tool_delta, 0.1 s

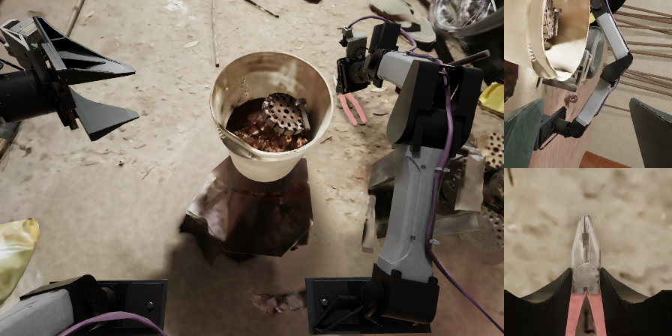R 299 678 531, -20 80 56, 94 0 33, 28. L -183 317 235, 76 33 55, 28 -94 18, 86. Camera 696, 1 94 35, 100 -1 0

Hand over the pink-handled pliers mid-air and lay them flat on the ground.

R493498505502499500472 L500500500500500500501
